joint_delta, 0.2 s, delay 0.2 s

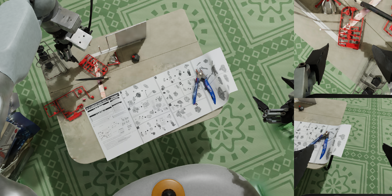R joints -107 80 72 136 12 -35 -46, 302 -327 198, 78 23 -59, 28 -96 0, 92. L joints -27 -74 88 -43 -24 -25 70, 583 124 88, -17 -17 -97, -70 72 0, 62. Camera 174 47 1138, 20 -6 -98, -29 -96 0

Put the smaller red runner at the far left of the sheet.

L557454525575550430455503
